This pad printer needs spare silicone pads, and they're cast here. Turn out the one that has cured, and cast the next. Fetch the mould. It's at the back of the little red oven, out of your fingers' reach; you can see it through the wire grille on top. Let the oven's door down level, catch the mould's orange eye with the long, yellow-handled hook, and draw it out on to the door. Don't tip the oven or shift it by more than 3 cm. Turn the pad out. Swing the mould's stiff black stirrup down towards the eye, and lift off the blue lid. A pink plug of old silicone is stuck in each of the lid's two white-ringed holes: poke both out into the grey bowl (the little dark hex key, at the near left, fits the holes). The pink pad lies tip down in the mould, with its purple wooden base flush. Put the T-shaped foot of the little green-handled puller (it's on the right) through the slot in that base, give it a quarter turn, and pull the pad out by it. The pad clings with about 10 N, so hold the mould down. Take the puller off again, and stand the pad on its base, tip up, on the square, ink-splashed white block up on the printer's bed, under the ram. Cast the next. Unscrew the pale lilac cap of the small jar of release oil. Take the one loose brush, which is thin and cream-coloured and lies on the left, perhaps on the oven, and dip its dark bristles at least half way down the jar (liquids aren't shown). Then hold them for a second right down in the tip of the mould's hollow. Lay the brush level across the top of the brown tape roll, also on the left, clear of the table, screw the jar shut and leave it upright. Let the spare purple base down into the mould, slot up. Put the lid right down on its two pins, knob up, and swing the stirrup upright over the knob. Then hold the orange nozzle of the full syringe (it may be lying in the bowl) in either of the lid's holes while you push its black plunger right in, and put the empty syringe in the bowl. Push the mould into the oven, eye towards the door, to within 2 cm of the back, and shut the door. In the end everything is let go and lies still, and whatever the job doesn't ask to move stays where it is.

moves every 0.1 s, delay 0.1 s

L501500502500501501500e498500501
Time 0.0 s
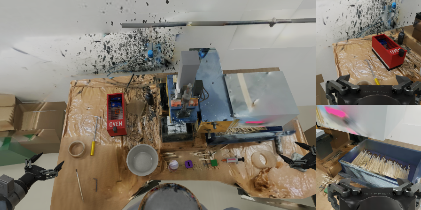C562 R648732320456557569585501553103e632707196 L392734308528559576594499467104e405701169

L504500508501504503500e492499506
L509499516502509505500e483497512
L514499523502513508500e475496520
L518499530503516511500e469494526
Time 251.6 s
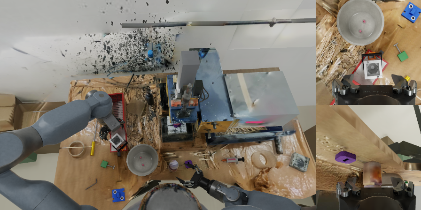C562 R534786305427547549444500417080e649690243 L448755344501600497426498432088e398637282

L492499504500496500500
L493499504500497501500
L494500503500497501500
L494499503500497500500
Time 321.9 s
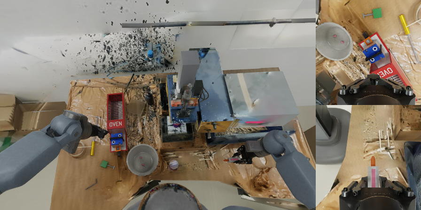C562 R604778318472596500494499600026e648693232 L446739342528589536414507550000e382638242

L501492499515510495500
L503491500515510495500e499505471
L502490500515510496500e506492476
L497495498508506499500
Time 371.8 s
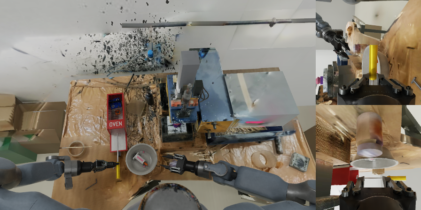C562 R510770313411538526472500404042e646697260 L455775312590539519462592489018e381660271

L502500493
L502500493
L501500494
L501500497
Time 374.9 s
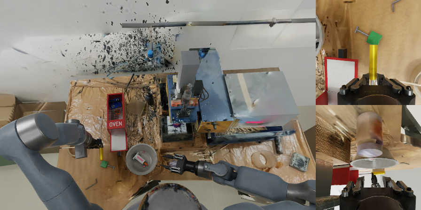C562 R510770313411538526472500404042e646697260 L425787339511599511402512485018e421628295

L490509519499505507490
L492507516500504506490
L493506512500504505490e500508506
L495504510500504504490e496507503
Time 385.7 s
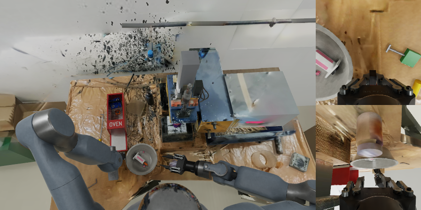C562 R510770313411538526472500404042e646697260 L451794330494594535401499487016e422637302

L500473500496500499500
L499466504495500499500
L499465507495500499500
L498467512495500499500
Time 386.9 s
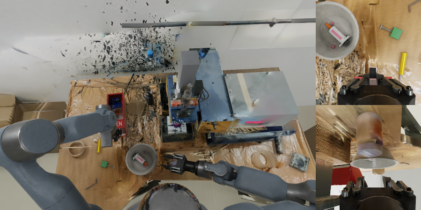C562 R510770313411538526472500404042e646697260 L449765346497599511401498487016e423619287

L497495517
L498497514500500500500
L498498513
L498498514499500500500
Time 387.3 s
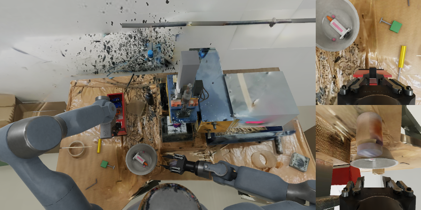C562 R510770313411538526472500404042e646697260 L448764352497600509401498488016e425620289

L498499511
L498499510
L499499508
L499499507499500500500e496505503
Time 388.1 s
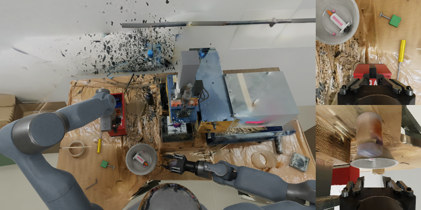C562 R510770313411538526472500404042e646697260 L447763356497600506401498488016e424623292

L500499503
L500499503
L500499502
L500499502
L500499502
L500499502
L500499502
L500499502
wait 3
L500499501500500500530
L500499501500500500530
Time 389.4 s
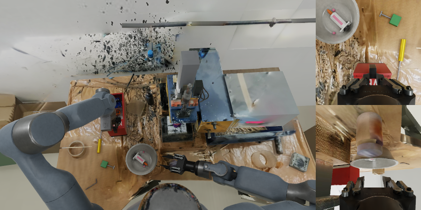C562 R510770313411538526472500404042e646697260 L447763358497600507401498488023e424623292

L500501498499500500522
L500501496499500500506
L500482494
L500463491
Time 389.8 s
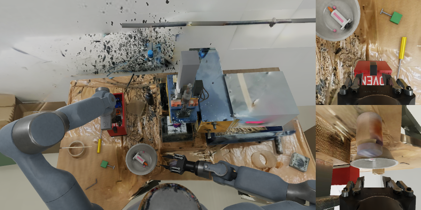C562 R510770313411538526472500404042e646697260 L448760357498600507401498487045e424621289

L500455487
L500458479
L499477483
L499495492e495498494
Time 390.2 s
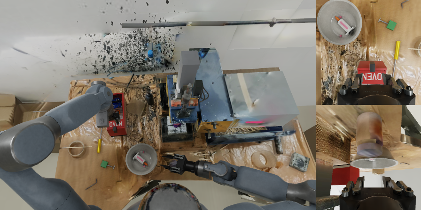C562 R510770313411538526472500404042e646697260 L448743354498600509401499488045e424614281

L499504493
L501503494
L500503494
L500503494
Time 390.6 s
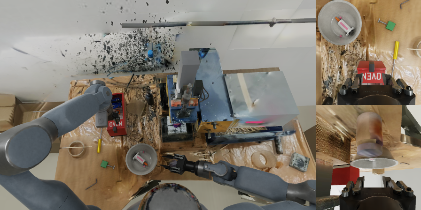C562 R510770313411538526472500404042e646697260 L448744353497600508401498487045e424613279

L500503495
L500503495
L500503495
L500503495
L500503495
L499502496
L499501497
L499501498
hold
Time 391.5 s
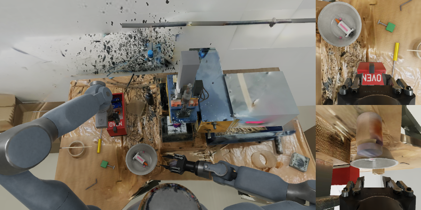C562 R510770313411538526472500404042e646697260 L448744353497600507401498488045e423613279

hold
hold
hold
hold
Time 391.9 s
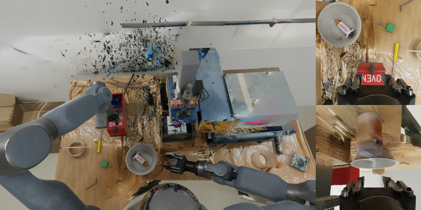C562 R510770313411538526472500404042e646697260 L448744352497600507401498488045e423613279

hold
hold
hold
hold
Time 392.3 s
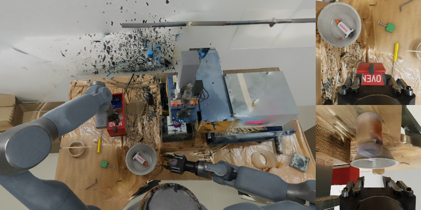C562 R510770313411538526472500404042e646697260 L448744352497600507401498488045e423613279

hold
hold
hold
hold
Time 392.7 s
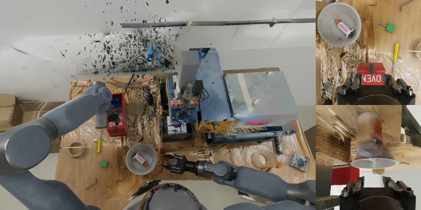C562 R510770313411538526472500404042e646697260 L448744352497600507401498488045e423613279

done
